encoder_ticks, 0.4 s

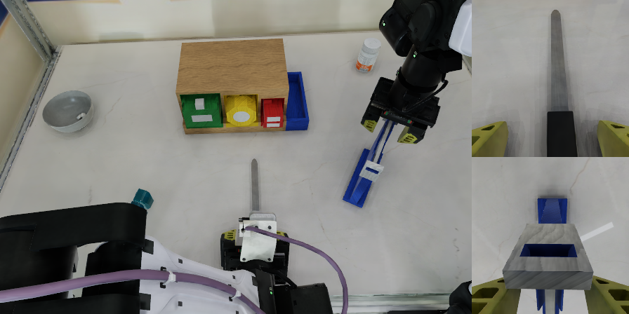R joints 11 101 85 -73 0 42, 320 -243 124, 1 1 -100, -50 -87 -1, 44. L joints -85 112 51 -21 -59 -78, 169 8 19, 86 1 -52, -1 -100 -4, 63. Camera -41 14 619, 54 4 -84, -1 -100 -5
2176,3199,3010,1221,2049,2521,44,1078,3321,2627,1804,1381,1159,63

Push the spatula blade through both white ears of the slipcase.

2176,3206,3011,1223,2050,2521,44,1082,3326,2628,1832,1395,1161,64
